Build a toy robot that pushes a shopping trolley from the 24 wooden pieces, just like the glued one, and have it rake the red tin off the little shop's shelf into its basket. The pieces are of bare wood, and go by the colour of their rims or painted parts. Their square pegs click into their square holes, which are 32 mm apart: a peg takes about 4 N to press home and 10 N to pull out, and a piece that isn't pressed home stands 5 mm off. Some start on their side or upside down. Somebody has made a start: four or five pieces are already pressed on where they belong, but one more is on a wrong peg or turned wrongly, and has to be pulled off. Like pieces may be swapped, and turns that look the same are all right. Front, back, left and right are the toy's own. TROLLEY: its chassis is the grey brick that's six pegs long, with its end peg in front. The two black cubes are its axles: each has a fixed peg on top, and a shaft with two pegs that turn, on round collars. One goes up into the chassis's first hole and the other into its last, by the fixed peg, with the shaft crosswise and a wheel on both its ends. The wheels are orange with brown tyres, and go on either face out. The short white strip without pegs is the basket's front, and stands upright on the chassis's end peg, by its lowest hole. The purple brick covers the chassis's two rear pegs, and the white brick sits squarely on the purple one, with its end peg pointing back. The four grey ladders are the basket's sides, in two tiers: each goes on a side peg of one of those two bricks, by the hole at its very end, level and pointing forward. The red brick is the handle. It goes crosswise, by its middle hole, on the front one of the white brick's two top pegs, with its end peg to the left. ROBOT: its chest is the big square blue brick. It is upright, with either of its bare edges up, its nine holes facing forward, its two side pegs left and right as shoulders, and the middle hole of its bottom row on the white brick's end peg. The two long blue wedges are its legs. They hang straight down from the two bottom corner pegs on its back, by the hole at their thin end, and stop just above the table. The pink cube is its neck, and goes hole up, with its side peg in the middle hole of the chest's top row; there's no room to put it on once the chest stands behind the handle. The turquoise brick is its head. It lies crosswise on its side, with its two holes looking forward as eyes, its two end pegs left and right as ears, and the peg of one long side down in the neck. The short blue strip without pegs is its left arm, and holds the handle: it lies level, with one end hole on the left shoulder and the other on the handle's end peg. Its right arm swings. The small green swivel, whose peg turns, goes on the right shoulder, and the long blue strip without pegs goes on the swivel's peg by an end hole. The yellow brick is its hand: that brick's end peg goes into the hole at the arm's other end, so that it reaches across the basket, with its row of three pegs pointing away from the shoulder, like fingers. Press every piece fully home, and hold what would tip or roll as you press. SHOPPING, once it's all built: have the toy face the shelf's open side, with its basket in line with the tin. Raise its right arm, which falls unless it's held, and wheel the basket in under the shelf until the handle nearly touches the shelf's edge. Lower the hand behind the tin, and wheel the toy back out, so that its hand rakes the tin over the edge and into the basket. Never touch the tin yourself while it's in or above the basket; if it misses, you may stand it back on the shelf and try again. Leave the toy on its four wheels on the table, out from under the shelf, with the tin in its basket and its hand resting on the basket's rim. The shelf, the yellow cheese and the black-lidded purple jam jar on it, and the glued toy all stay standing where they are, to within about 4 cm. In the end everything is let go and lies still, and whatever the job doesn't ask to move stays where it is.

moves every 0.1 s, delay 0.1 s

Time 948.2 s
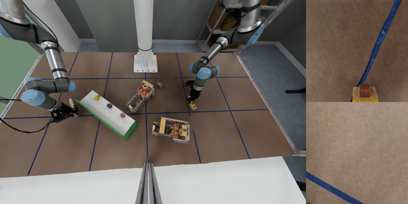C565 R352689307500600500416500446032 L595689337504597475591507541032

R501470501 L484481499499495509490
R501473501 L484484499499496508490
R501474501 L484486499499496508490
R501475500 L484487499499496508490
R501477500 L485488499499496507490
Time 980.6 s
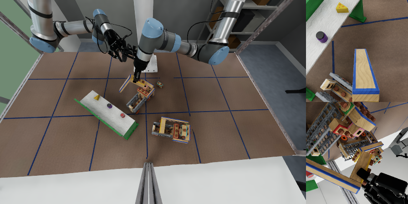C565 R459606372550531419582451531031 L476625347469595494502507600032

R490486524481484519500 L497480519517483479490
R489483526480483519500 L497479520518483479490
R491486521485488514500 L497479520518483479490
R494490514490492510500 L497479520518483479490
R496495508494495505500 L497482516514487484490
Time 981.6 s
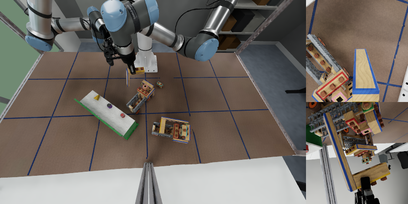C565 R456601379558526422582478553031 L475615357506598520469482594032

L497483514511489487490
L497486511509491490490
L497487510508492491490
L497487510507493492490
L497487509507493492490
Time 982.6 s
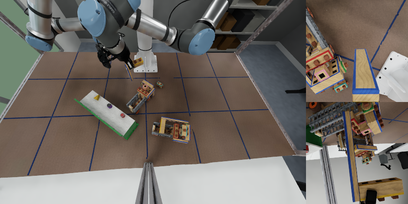C565 R456601379558526422582478553031 L474608362520591537451476584032

L497492507503496496490
L497492507503497497490
L498492506503497497490
L498493506503498497490
L498493505503498498490
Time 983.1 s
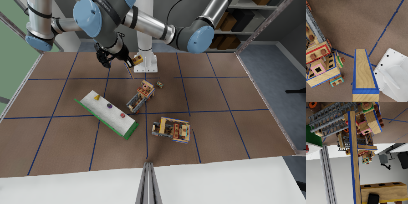C565 R456601379558526422582478553031 L474606364522589541447476581032

L498494505502498498490
L497494504502498498490
L497495504502498498490
L497495504502498498490
L498495504
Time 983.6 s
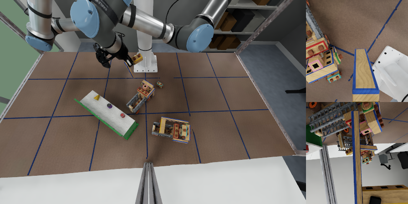C565 R456601379558526422582478553031 L474605365524587543445475580032

L498495504
L498495504502498499490
L498495504
L497495504502498498490
L498495504502498498490
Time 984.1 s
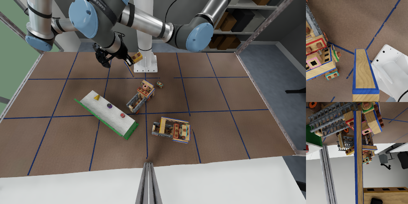C565 R456601379558526422582478553031 L473604366524586545444475579032

L498495503
L498496503
L498496502
L498497502
L498498501
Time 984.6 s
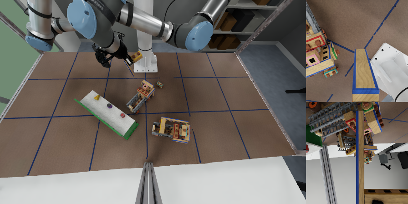C565 R456601379558526422582478553031 L473603366525585546442475578032

L498498501
hold
hold
hold
hold
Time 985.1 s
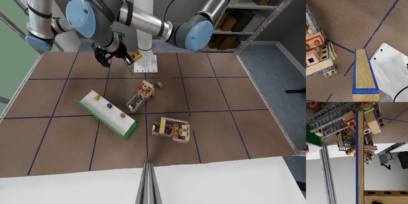C565 R456601379558526422582478553031 L473603367525585546442475577032

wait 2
R501506501
R502512501
R503517501
R504521500
R504519500
R504520500
R504521501
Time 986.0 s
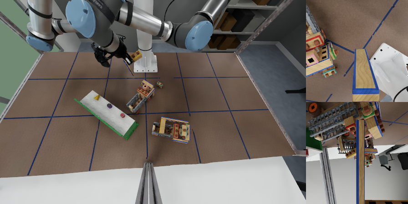C565 R457606380558526422582478553031 L473603367525585546442475577032

R503522501501500499500
R503523502
R503523502
R503523502
R503522502
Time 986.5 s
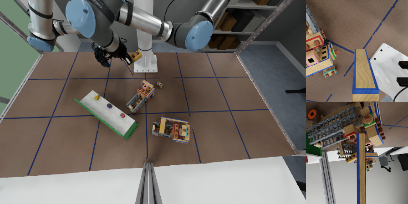C565 R458613380558526423582477553031 L473603367525585546442475578032

R504522501
R505522500
R505523499
R506523498
R506523497
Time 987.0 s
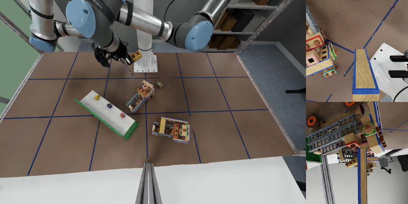C565 R460620381558526423581477553031 L473603367525585546442475578032

R506523497
R505520497
R506517495
R507514493
R508512491
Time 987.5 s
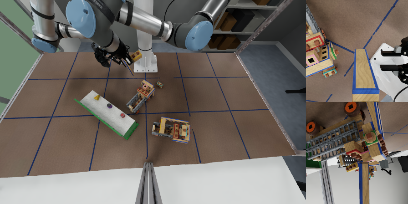C565 R461627380558526423581477553031 L473603366525585546442475578032

R508510491
R508509491
R507508491
R507507492
R506505492
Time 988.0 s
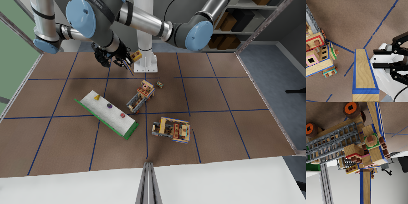C565 R464630377558526423581477553031 L473603366525585546442475578032

R506504492
R505503492
R505502493
R505501493
R504501494
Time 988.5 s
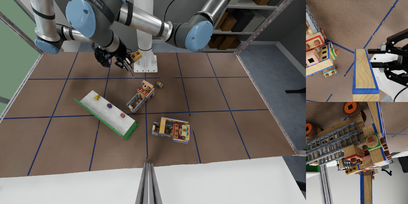C565 R465631375558526423581477553031 L473603366525585546442475578032

R504501494
R503501495
R503501495
R502500496
R502500496
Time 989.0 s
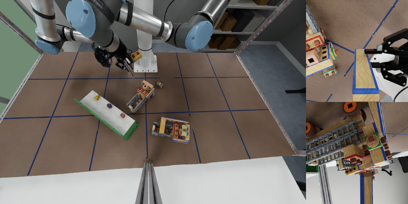C565 R466631374558526423581477553031 L473603366525585546442475578032

R502500496
R502501496
R503501496
R503501496
R503501496
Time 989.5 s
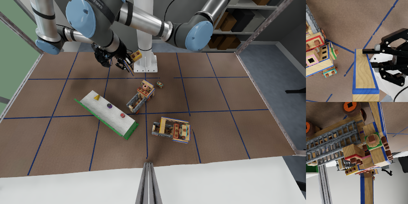C565 R467632373558526423581477553031 L473603366525585546442475578032

R502500496
R502500496
R502500496
R502500497
R501500498
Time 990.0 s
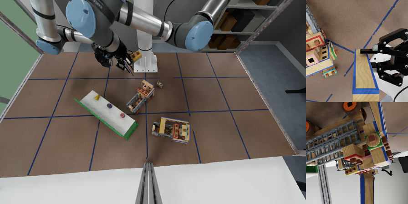C565 R468632372558526423581477553031 L473603366525585546442475578032

R501500499501500499469
R500500499501500499469
R500500499500500499469
hold
R500500499500500500476
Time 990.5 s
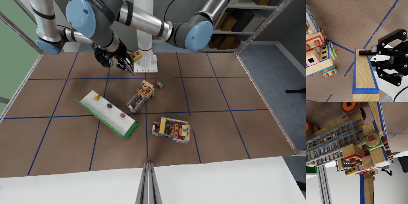C565 R468632372558526423581476553017 L473603366525585546442475578032

R500499500500500500483
R500499500500500500483
R500499500500500500483
hold
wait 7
L500500500500500500514
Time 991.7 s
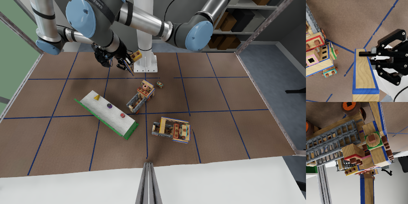C565 R468632372558526423581476553017 L473603366525585546442475578032

L500500500500500500510
L500500500500500500510
L500500500500500500510
L500500500500500500507
R500502500
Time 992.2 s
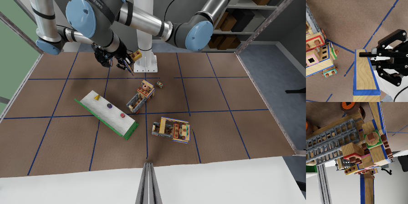C565 R468631372558526423581475553017 L473603366525585546442475578042

R500502500
R500502500
R500502500
R500502500
hold
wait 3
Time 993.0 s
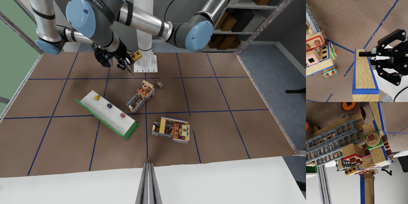C565 R468632372558526423581476553017 L473603366525585546442475578042

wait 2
L499495498
L497490495
L496485492
L496481489500501501500
L496479488
L497479487499501502500
L498478487499502503500
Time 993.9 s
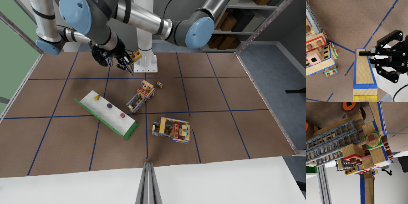C565 R468632372558526423581476553017 L472598364525585546443475578042

L498478487499502503500
L498480488499502503500
L502483487498503505460
L506485486497504507460
L510487485497505508460
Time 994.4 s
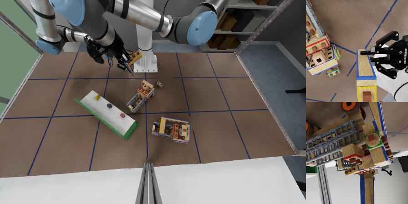C565 R468632372558526423581476553017 L472592359522587544446474580035

L512488484496506510490
L514490484496507510472
L512492487497506508488
R500504499503502501490 L513495487497506509500
R500507498506504501490 L515498488497507509500
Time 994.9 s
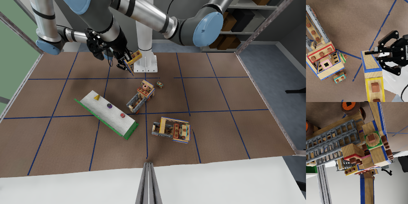C565 R468632372558526423581476553017 L475589355517590540453472584000

R500511497508506502490 L517500487496507510500
R499513497510507502490 L519501486496508511500
R499512497509506502490 L516502488496507510500
R499512497510507502490 L516504489496507510500
R499511497510507502490 L517506489496508510500
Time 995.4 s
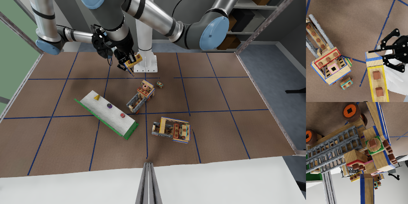C565 R468635371553534422585472546017 L480589352511593535463471588000

R499511497511507502490 L518507489495508511500
R499511497511508502490 L519508489495509512500
R500509498510506501490 L516507491496507510500
R500509498510507501490 L516509492496508510500
R500509498510507502490 L516510492496508510500
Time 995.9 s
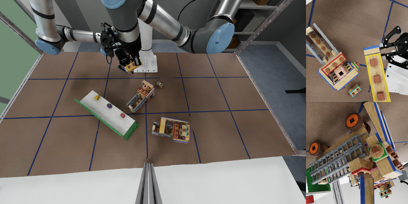C565 R468638370546544423588469535017 L486592348503595530474472592000

R500510498511507502490 L516512492495508510500
R499510498511508502490 L517513492495509511500
R499509499510507502490 L515512493495508509500
R499508499510507502490 L515513494495508509500
R499508499510507502490 L515514494495508509500
